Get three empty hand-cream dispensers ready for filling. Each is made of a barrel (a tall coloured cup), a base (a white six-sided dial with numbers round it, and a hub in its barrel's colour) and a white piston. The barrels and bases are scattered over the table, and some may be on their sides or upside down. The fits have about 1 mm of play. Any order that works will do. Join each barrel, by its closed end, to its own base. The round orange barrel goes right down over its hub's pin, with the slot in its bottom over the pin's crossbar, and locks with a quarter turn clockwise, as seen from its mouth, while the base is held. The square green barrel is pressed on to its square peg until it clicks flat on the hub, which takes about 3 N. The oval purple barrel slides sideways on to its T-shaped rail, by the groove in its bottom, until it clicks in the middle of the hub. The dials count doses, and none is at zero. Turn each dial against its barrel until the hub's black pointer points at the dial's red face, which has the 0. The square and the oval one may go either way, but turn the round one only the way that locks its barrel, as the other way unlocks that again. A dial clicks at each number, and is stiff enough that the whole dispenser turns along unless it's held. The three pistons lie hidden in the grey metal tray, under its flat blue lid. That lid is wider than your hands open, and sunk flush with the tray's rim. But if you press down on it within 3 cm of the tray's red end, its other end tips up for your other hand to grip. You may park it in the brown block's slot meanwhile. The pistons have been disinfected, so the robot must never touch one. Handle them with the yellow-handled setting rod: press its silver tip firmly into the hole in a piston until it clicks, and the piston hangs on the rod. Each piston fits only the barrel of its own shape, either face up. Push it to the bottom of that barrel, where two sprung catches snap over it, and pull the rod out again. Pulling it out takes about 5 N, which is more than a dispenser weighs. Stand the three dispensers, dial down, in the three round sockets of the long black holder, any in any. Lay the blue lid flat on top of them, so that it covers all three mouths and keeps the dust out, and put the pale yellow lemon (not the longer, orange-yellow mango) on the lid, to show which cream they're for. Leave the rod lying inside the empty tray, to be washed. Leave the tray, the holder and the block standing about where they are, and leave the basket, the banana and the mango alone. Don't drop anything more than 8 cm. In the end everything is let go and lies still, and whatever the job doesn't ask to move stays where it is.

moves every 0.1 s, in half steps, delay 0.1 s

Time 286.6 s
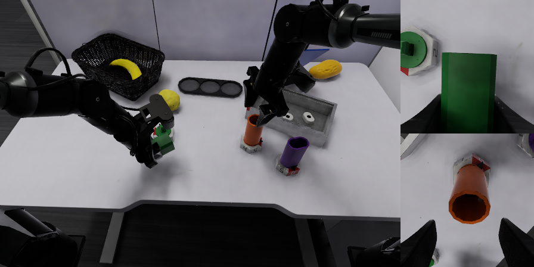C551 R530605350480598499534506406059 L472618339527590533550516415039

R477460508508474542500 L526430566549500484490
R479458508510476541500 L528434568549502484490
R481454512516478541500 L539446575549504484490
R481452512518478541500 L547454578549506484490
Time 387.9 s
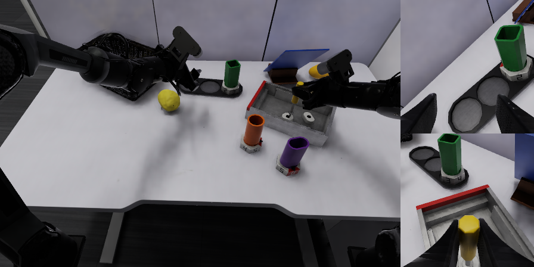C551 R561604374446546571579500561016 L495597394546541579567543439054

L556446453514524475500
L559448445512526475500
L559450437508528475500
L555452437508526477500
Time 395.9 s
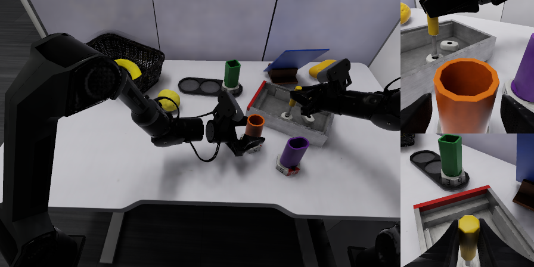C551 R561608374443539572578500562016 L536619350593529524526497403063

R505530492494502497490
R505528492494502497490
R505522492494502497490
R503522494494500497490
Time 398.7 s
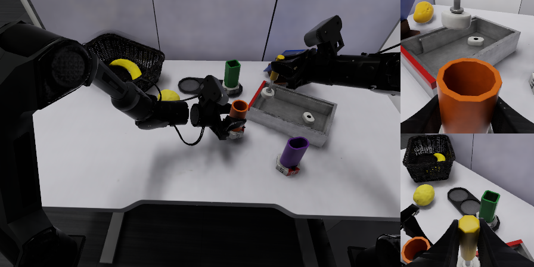C551 R540581369433533567570498571016 L525615361588535531531504405042

R446422481515492511490 L489486517508500501490
R436412475515490513490 L491486515508502501490
R452426482513492511490 L495486512508502501490
R452432478513492511490 L501486508506502499490
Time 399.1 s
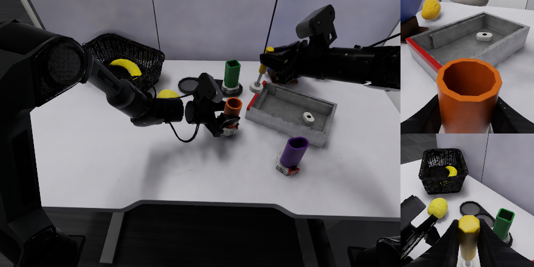C551 R532573366429528564566498575016 L522616363588536532532506405042

R450438474513492511490 L504484506
R456444478511492511490 L504484506
R464468483511494509490 L504484506
R471488488511494507490 L504484506506502497490
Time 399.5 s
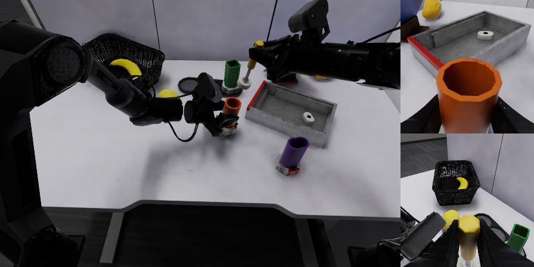C551 R525568363425523562563498577016 L522616364587537532532507405042

R477494490509496507490 L504486504
R483502493506496505490 L504490502
R488502495504496506490 L502494500
R488502495504496506490
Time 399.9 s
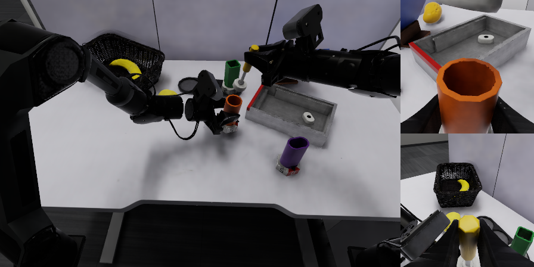C551 R523571362425521562563497577016 L522614364588535532531509405042

R488500495504496506490
R488498495504496506490
R488490495504496506490
R488490495504496504490
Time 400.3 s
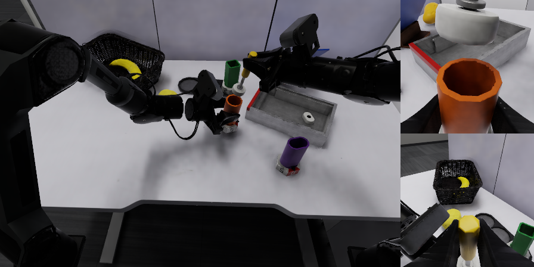C551 R523575362425521562563497577016 L522614364588535532531509405042

R488492495504496504490
R488492495504496506490
R490488495504496506490
R489482493504496506490
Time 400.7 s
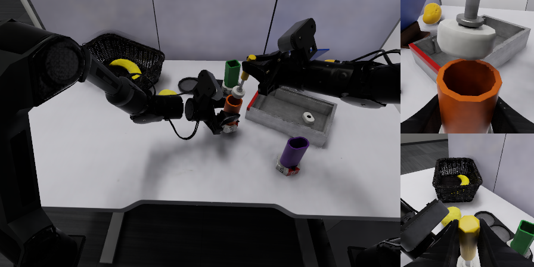C551 R523576362425521562563497577016 L523614364588535532531509405042

R489480493504496506490
R490478495504496506490
R490478495506496505490
R492480495504496504490
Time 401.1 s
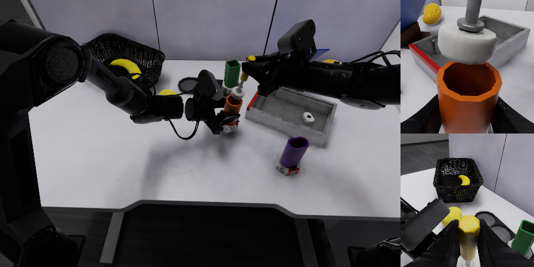C551 R522576362424520562563497578016 L523614364588535532531509405042

R494484497
R496488498
R498488500
R498490500
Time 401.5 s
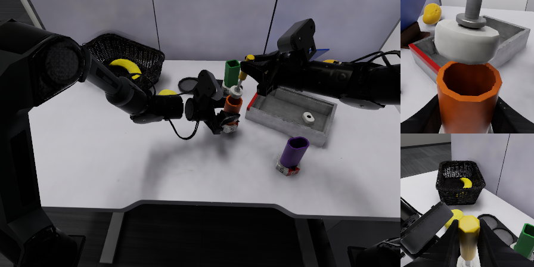C551 R521575362423519561562497578016 L523614364588535532531509405042

R498492500
hold
hold
hold
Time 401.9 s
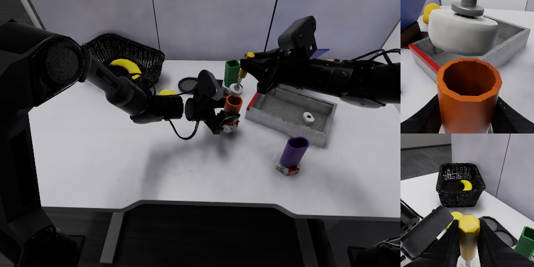C551 R521574362423518561562497578016 L523614364588535532531509405042

hold
R500504502500502500490
R500508502
R500514502500506502490
R500520502500508502490
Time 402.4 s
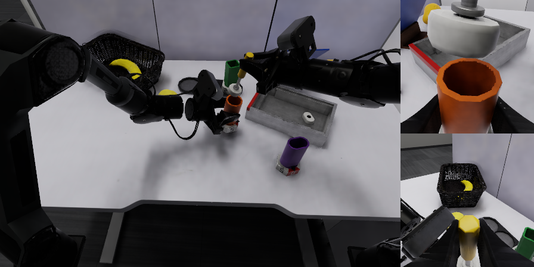C551 R521574361423518561562497579016 L523614364588535532531509405042

R500524502498508502490
R502530502496508500490
R504534502496508500490
R508534499496506498490
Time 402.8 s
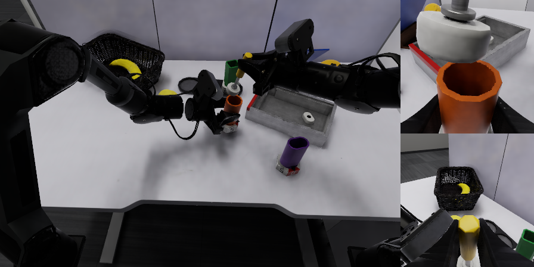C551 R520574362425515564564496577016 L523614364588535532531509405042

R510532497494506499490
R511530493496504498490
R511528493
R511526491
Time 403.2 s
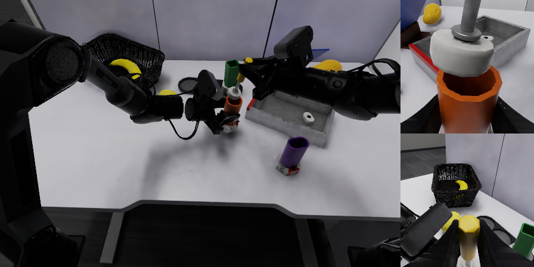C551 R521577361426516565566496575016 L523614364588535532531509405042

R511524493
R506524497492502497490
R502524502490502495490
R501524506487502493490
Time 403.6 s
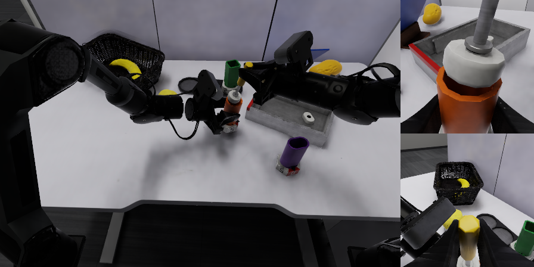C551 R521578360426517565565497576016 L523614364588535532531509405042

R497524510487502489490
R495522512487502489490
R493524513487502489490
R497524510489502491490
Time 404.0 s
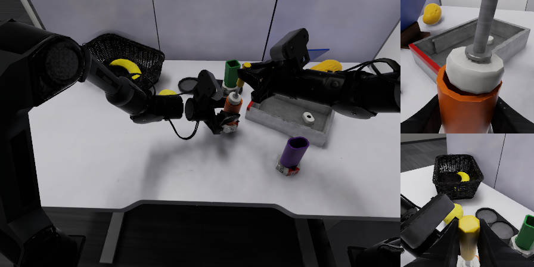C551 R520580361427523564565498576016 L523614364588535532531509405042

R499526510491502491490
R497528512491502491490
R497526510491502493490
R499530510491502493490
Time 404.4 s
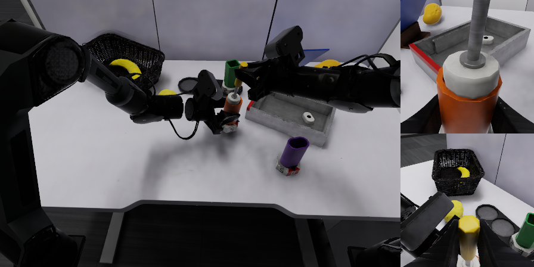C551 R519580362427526563565498576016 L522614365588535532531509405042

R501536508491502493490
R503538508491502493490
R503542506491502493490
R502546504494504495490 L504498496
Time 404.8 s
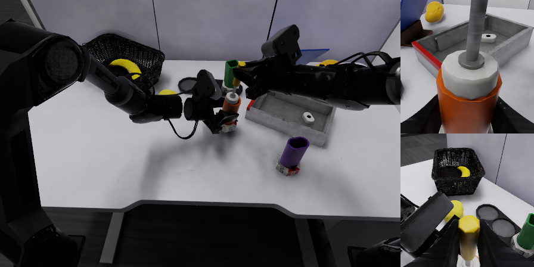C551 R518581363427527563565498576016 L522614365587536533532509406042

R504548504494504495490 L504496496
R504550504494502495490 L506494496
R506556499491502493490 L506494496
R508560499489502493490 L506494496
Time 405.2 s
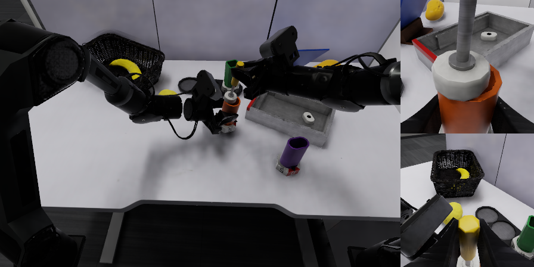C551 R517581364427525563565498576016 L521615365587537533532509406042

R508564499489504491490 L506492496
R510568497487504491490 L506492496
R510570495487504489490 L506490497
R500500500500500500490 L506490497
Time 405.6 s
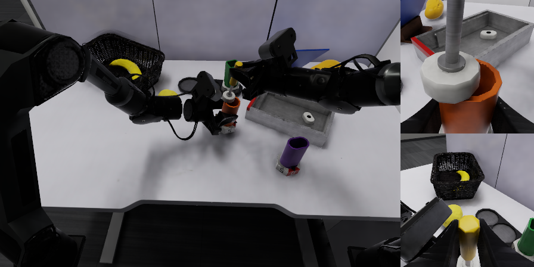C551 R517582365426523564565498576016 L521616365587537533532508406042

R500500500 L506490497
R502508500 L504490500
R502516500 L498498504
R509518493496502496490 L495504508
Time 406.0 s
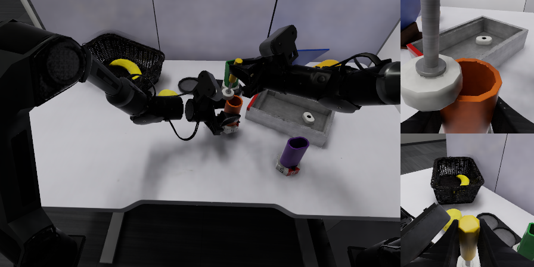C551 R516580365426521564565498576016 L523614364588535531530508405042

R519514488494502495490 L495504508
R528506480494504497490 L495504506
R534500473494504497490 L494510504
R532498479498506500490 L492516505496498504490
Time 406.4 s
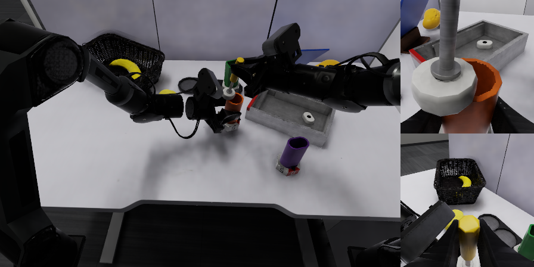C551 R517578363425520563564497577016 L523612364589533532530510405042

R527494488500506504490 L492516503496498504490
R520500494 L494516503496498504490
R514502499 L494516503496498504490
R512506501 L494514503
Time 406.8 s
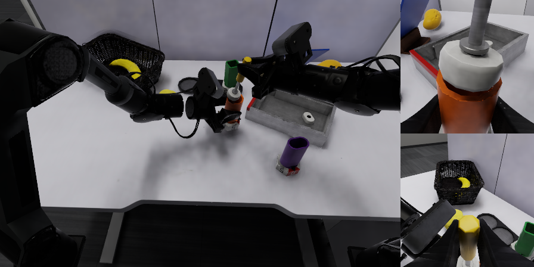C551 R520576361426519564565497576016 L523612364589533532531510405042

R510508501 L494512503
R510510501 L496510500
R510510499 L498508498
R508508499 L500504500
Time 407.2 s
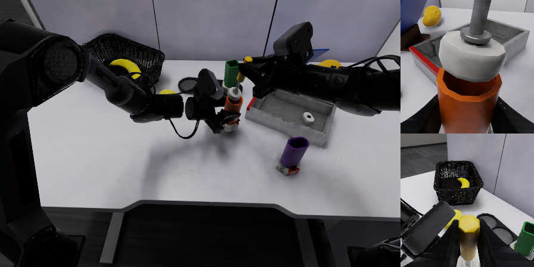C551 R521576361426519565565498576016 L523613364588535532531509405042

R504504502
hold
hold
hold
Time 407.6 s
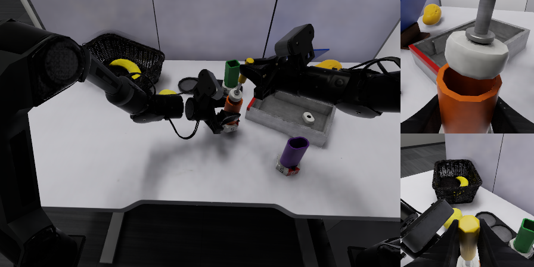C551 R521577361427519565566499575016 L523613364588535532531509405042

R498502502502496498490
R498504504504490500490
R497508506506486499490
R495510508506484497490
R496510504506488497490
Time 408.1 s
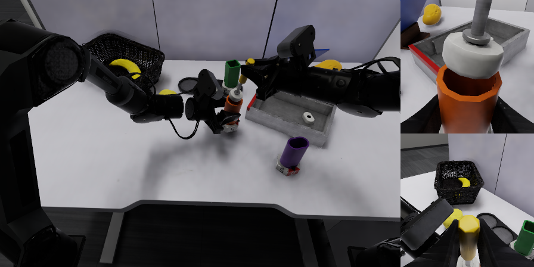C551 R522577361424518563563498577016 L523613364588535532531509405042

R498508498504492498490
R502510496502494498490
R503514494
R503518494
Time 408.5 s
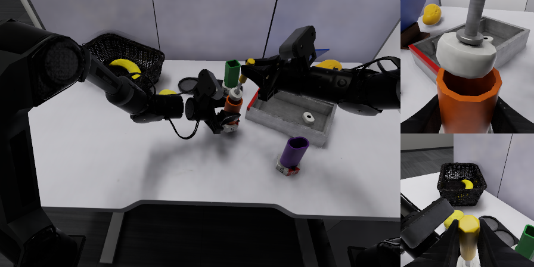C551 R522577361422516560561496580016 L523613364588535532531509405042

R501522492
R498522496496498494490
R492522499491498491490
R490522505489498489490
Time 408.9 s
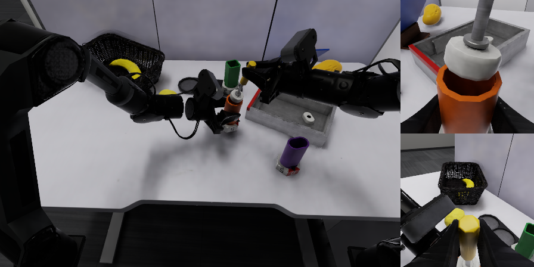C551 R523579360422517560560495580016 L523613364588535532531509405042

R489520509487500487490
R485516511489500489490
R485518513489500489490
R489516511491498491490
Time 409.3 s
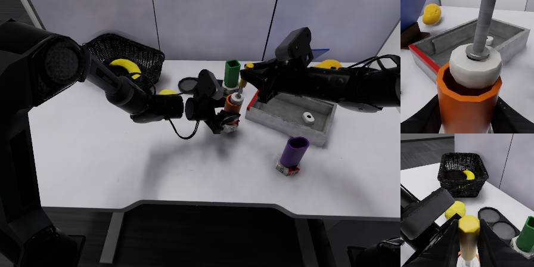C551 R522580361423523559560496580016 L523614364588535532531509405042

R489518511491500491490
R489522511491500491490
R489520509491500493490
R491524509493500493490
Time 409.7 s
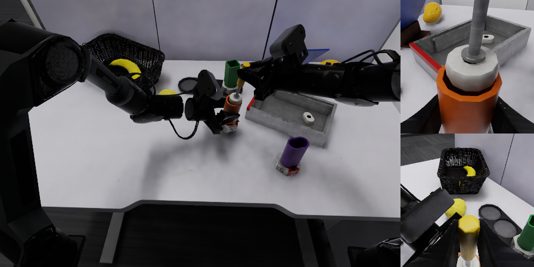C551 R520581363423527558560497580016 L522614365588536532531509405042

R493528507493500493490 L502496498
R495530506495500492490 L502494498
R497532506496500494490 L502496498
R497530506497500494490 L500496500
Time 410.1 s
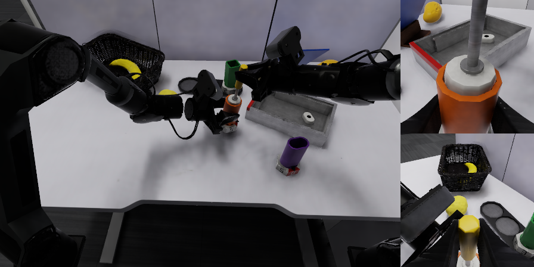C551 R519583363423529557559498581016 L522614365588536532531509405042

R497528506
R496528504
R496528502
R496526502
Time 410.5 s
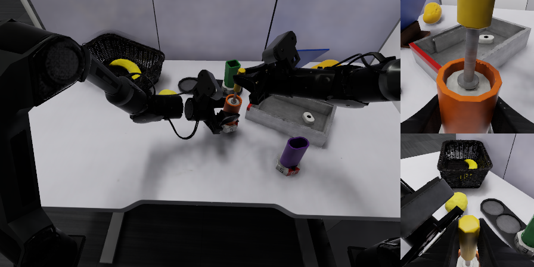C551 R519587364423530557559498581016 L522614365588536532531509405042

R498526502
R498528502
R498528500
R498528500
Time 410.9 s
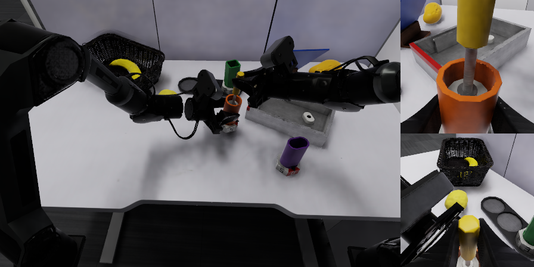C551 R518589364423529557559498581016 L522614365588535532531509405042

R496528500
R498532500
R498536500
R498538500496500496490 L504498496
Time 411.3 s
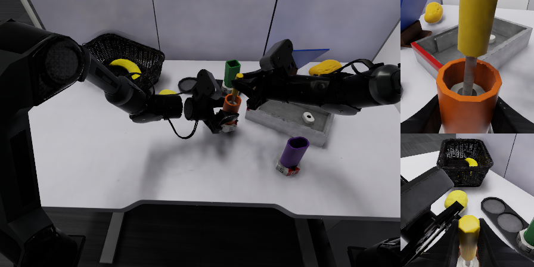C551 R518590364423528557559497581016 L522614365588536532531509405042

R498534500496500496490 L504498496
R498532500 L502500498
R498530500 L502500498
R498530500
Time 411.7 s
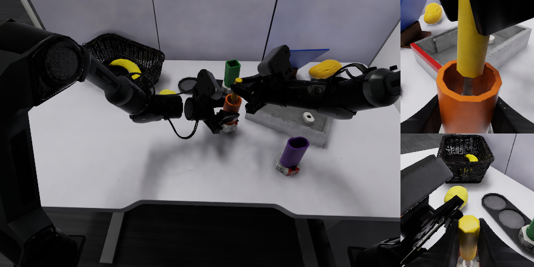C551 R518593365423529557559498581016 L522614365588535532531509405042

R498532500
R498534498496500494490 L502498496
R500532498496500494490 L504496496
R500530498496500494490 L504496496
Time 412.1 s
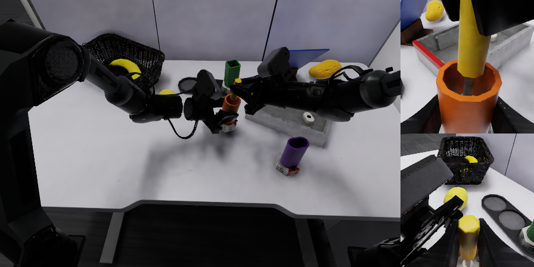C551 R518594365422527557559498581016 L521615365587537533532509406042

R500530498495500492490 L504496496
R500530498495500492490 L506496496
R502530498495500492490 L506496496
R502528500495502492490 L504494496
